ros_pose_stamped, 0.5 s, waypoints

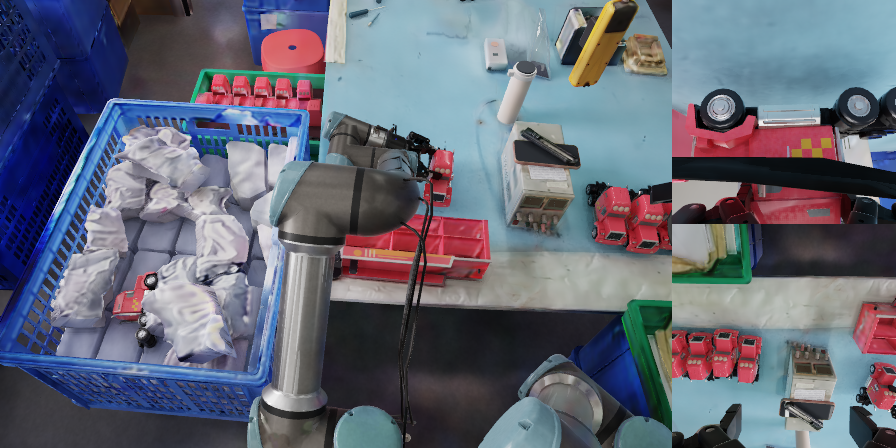R 372 -285 439, 49 0 -87, 0 100 0, 88. L 718 41 108, -10 -94 -33, 99 -12 4, 69. Camera -168 279 1123, 56 2 -83, 4 -100 0
right_pose: {position: {x: 0.3720, y: -0.2847, z: 0.4388}, orientation: {x: -0.001, y: 0.967, z: 0.001, w: 0.256}}
right_gripper: {position: 0.0876}
left_pose: {position: {x: 0.7177, y: 0.0411, z: 0.1080}, orientation: {x: 0.620, y: 0.531, z: -0.421, w: 0.395}}
left_gripper: {position: 0.0691}

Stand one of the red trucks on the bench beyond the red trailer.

left_pose: {position: {x: 0.7176, y: 0.0400, z: 0.0812}, orientation: {x: 0.618, y: 0.533, z: -0.422, w: 0.395}}
left_gripper: {position: 0.0346}
